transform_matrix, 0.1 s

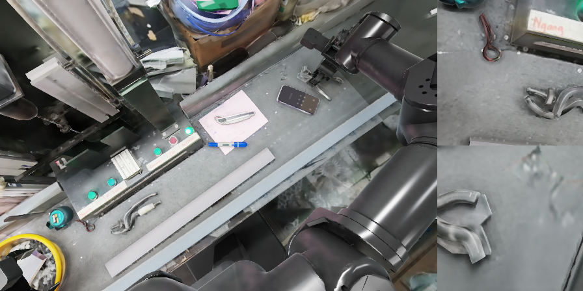R 330 -684 17, 8 3 -100, 35 -93 0, 34. L 278 347 125, 5 -30 -95, -98 -19 1, 107. Camera 192 -151 758, 17 -11 -98, -56 -83 0
right matrix: 0.932 0.355 0.075 0.330 0.353 -0.935 0.032 -0.684 0.082 -0.003 -0.997 0.017; gripper: 0.034
left matrix: 0.182 -0.982 0.050 0.278 -0.934 -0.189 -0.304 0.347 0.308 0.009 -0.951 0.125; gripper: 0.107

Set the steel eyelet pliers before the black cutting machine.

right matrix: 0.932 0.353 0.082 0.331 0.352 -0.935 0.032 -0.684 0.089 -0.001 -0.996 0.039; gripper: 0.013
left matrix: 0.182 -0.982 0.050 0.279 -0.934 -0.189 -0.304 0.347 0.308 0.009 -0.951 0.126
